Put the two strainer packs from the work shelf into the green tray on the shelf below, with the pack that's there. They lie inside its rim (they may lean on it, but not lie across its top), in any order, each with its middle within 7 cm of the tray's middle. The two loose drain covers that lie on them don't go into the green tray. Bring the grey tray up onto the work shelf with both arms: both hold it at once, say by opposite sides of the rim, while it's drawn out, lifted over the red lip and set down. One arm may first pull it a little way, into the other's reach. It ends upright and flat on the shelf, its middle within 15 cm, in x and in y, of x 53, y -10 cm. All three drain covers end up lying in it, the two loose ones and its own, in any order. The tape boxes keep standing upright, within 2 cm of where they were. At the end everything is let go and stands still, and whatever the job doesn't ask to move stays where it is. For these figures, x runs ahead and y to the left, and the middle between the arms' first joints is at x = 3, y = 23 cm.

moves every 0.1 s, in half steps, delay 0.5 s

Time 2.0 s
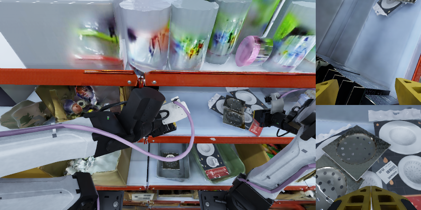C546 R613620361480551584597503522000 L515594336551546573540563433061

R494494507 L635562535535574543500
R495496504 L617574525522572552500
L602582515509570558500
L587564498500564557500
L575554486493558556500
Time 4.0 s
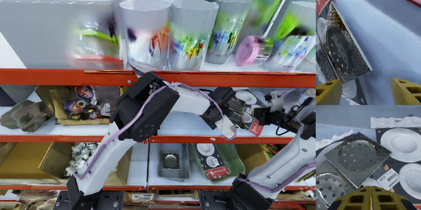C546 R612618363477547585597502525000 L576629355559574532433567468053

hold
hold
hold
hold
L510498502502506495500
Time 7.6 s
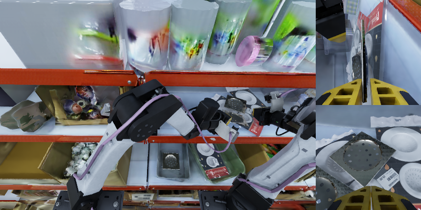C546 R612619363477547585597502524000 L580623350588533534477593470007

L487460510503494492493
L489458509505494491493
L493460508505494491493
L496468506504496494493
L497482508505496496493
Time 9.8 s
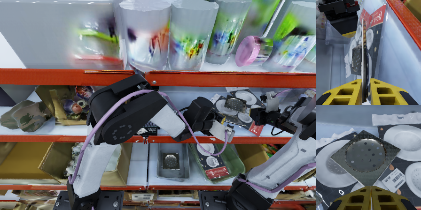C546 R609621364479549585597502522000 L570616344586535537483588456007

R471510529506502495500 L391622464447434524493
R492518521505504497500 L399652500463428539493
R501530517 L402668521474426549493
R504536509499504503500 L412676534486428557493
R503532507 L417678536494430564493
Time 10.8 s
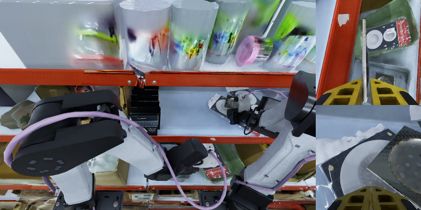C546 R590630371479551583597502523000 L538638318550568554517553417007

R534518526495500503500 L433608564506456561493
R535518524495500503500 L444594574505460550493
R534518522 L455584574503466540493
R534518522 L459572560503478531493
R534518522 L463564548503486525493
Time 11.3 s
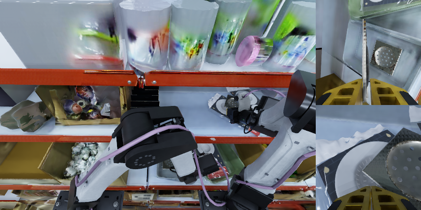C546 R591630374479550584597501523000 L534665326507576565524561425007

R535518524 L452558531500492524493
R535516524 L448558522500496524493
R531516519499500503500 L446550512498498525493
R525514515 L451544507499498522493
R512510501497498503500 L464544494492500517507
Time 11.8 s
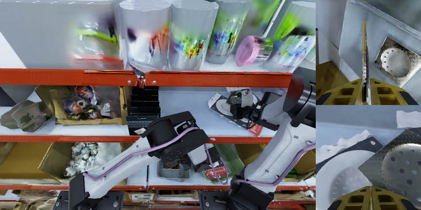C546 R597630380480551584597502523000 L534682342483574565531566432007

R503506492494498505500 L476546482485500511500
R502492481494500505500 L482554471477502508514
R504478474494502505500 L485564463472502506500
R536468473495508504500 L483572457469502505506
R566464476498514501500 L480578456468502506500
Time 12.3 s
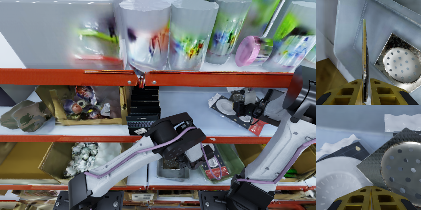C546 R602630383480551584598502522000 L530689346478574563531567433007

R600468483498522501500 L476582456466502507500
R618466488500524500500 L475582459466502507500
R623462494504524498500 L471574461468498508505
R623468494504524498500 L466568459472496511505
R599482494502520499500 L466544454480496514500
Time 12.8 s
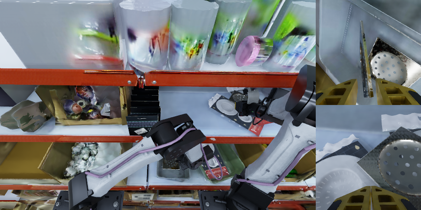C546 R605627380481553583598505519000 L533694344483581557534559427019

R580494496500514500500 L465526448483496516500
R547508498497510503500 L466496445489498518500
R527514501497506503500 L470470443491500519500
R515516500497504503500 L479456446495502518500
R513516500 L495444460497504512500
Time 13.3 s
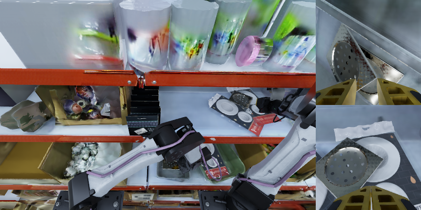C546 R627618378497551586600502503000 L535703340487588545536547419022

R513516500 L512436474500508500500
R513516500 L512436479502512495500
R513512500 L507414468505518491500
R511504499 L514394458507524486500
R507498501 L517368450510532482505
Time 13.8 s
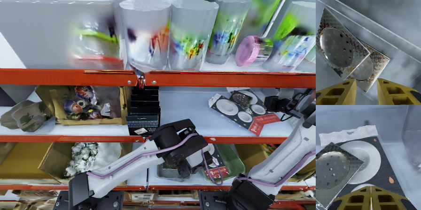C546 R634617378501550587600501499000 L533701333485589542535545418022

R503496501 L523352450512536477505
L525342458515538475500
L520342462518538476500
L524340476526540479500
L527340487532540483500
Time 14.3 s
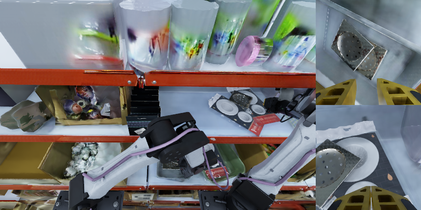C546 R635619378501551586600503497000 L536685329496588547533545417023

L542344509542542490500
L550348528548542495500
L565372550553542506506
L577390566556542516506
L593420583549540526500
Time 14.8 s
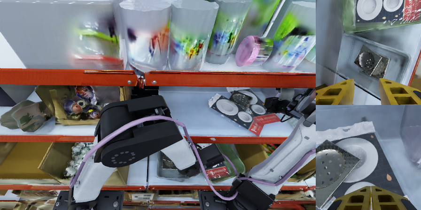C546 R635619378501551586600503497000 L542651322526580555524549416027

L600450597544536533500
L594506589528534542500
L586550573514534551500
L575574549500534553500
L569584535491532553500
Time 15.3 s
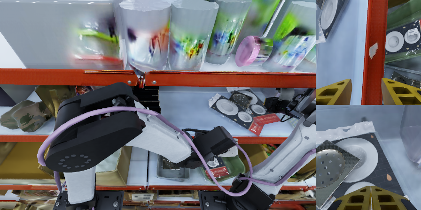C546 R635619378501551586600503497000 L555622329548560565508570429032

L559584523484528547500
L552586518482524541500
L536586516481516535500
L525588517480512529500
L513580514482506524500
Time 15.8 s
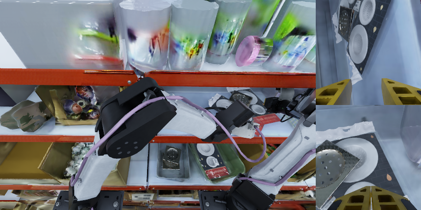C546 R635619378501551586600503497000 L576616347550555566486581443032

L508570512487504519500
L499560503488504517500
L497552497491504515500
L493546494491504515500
L493544494492502512500
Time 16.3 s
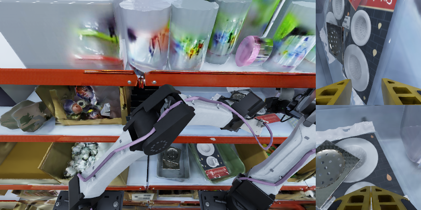C546 R635619378501551586600503497000 L588622354549564559470576442032

L493546494492502512500
L493546494492502512500
L491542495494502511500
L494528496495502509500
L497510499
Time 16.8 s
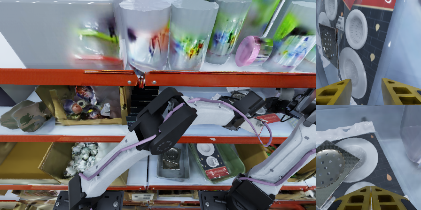C546 R635619378501551586600503497000 L590625356548567557468574440032

hold
L503492501
L501494502
L501496502
L500496500
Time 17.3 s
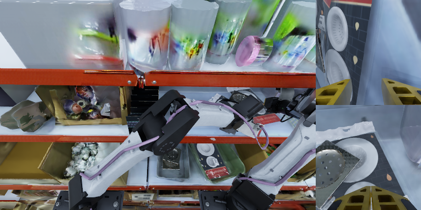C546 R635619378501551586600503497000 L588631355544572554463569438032

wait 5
R510508498495508503514 L503502503502502499500
R519516493491516504508 L506508504503504501500
R525526493485524507519 L506508504
R529534491483530510512 L503508503
R529540491482532513524 L503508503
R528548489478532514517 L503508503
R523552492479530516525 L506518508500504504500
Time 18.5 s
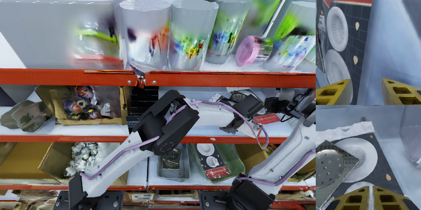C546 R636619377502552586600502496007 L589631355544571554463570439032

R518550496480526514517 L509528511502506508500
R512544503487520510516 L512532517503510512500
R508542507490514507508 L509534516503512516500
R502548504493508508500 L511524515503512516500
R499550503494504505500 L514516516504512514500
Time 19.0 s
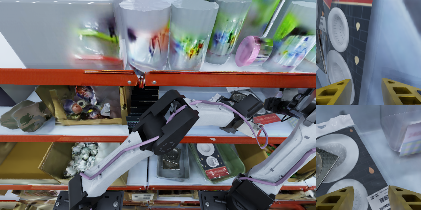C546 R642622376515558580598503479041 L589631355545571554462570440032

R496546502495502504500 L515510513504510509500
R494540501495502504500 L511510510503506505500
R491532500497500508495 L508508507503504501493
R488530499498498510495 L508506503504502498493
R490530498499498516491 L504506498505500496479
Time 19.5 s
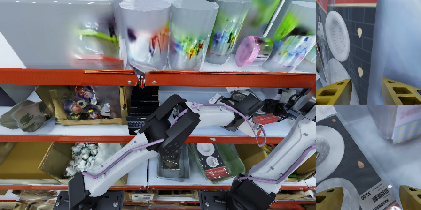C546 R644629376520564575595506470060 L593633360545571554456571444032

R494530496501498522494 L500508496506500495482
R500530496500500520495 L490516487505500497482
R503532492498502519500 L479514479502500504490
R499534489497502517500 L478498481503502501492
R493534490494500516500 L477486488503502497492
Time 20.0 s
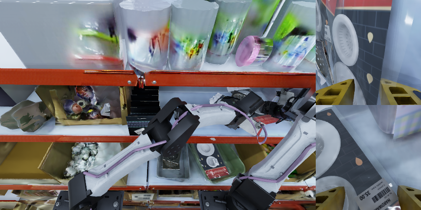C546 R645632376520564574595506469055 L596633362547569555454572448022

R489532490493500514500 L463484491501500497492
R489532490492500512500 L454478490501500497492
R491532489492500512500 L439476493
R491532489492500512500 L434474495501500497493
R491528489493500510500 L429464499
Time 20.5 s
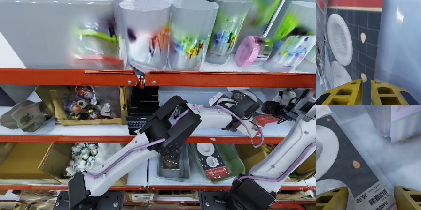C546 R646632377517562577595511470049 L595635362550565557457576452008

R493524490494502507500 L430456501504498494494
R491522491494502505500 L432444500504498494494
R491520491494502505500 L436432499506498493494
R491518491495500504500 L451428498507500490494
R493518490495500504500 L462426500508500490494
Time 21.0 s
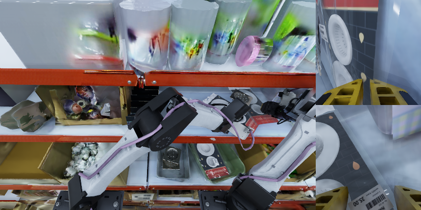C546 R646633377515563577594514470049 L585634360550564558456577454007

R493518490495500504500 L485434500508500488494
R491518491495500504500 L496446500506500489494
R494516492495500504500 L504456500505500491494
R494516492495500504500 L504462498505500491494
R492516493495500504500 L502462499505500491494
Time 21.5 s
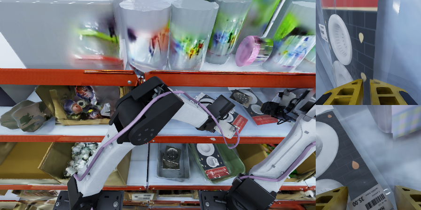C546 R646633377514563576594515470049 L569632359548566558455575452006

R492516493495500503500 L502462499505500491494
R494514492 L504462500505500491494
R495512494 L504468500504500494494
R493512494 L504482500
R493510494
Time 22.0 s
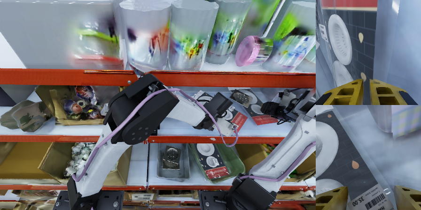C546 R646634377514563577594515470049 L568629360549565559456576453006

R496510495 L499506498
R496508495 L499508498
R496508495 L499508498
R496508495 L499508498
R496508495 L499508498
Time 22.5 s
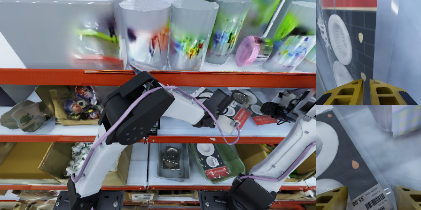C546 R646634377514563577594515470049 L568623360551561561459579455006

R496508495 L500506500
R496508495 L498506501
R496508495 L498506501
R496508495 L500506500
R496508495 L499506498
R496508495 L499506498
R496508495 L500506500
R496508495 L500506500
R497508497 L500504500
R496508495
R496508495
R496508495
R496508495
R496508495
R488506499 L494494487496496491495
R480502500499500503500 L490488474493492481495
R465502501499498503500 L466486441486490478495
R451502498500496504500 L450472415482490475495
R434502500499494507500 L443444394480492472495
R421504505497492508500 L445426389481492467495
R414504509496490511500 L438426388477490469495
R412504510496488511500 L428436390472488473495
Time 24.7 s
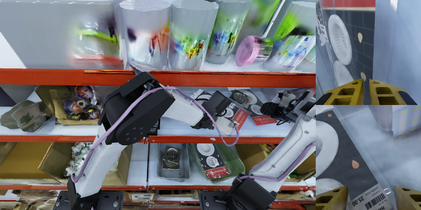C546 R646634377515562577594515470049 L566627358550563560461578450006

R411504508496488511500 L416446389472484478495
R411504508496488511500 L406454387470480483495
R409504509499486512500 L399460386474476486495
R408504507499486512500 L396462387477472488495
R408502505499484512500 L391472392483468492495
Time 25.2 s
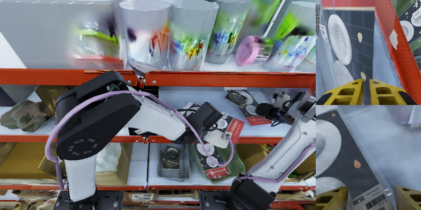C546 R638634376513562578595515472049 L552621337553566553472573438006

R405502504497484512500 L386482396486466493495
R404502502497482512500 L385504403489466496495
R404502502497480512500 L383520408490466498495
R403502496496476511500 L391548429492470502495
R401504490496472511500 L397566448495472504495
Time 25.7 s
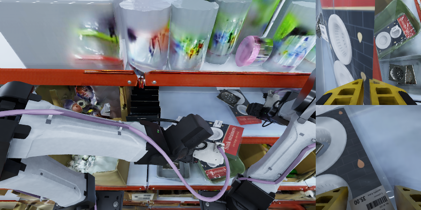C546 R626634376508562578596516477049 L536609313558566548488565425006

R405504480495470509500 L410590482500474509495
R412504470494468507500 L427602498505478511495
R436504461494472507500 L448608522512484517495
R458504457494480505500 L468612532517490518495
R477504460495488504500 L488604541520498519495
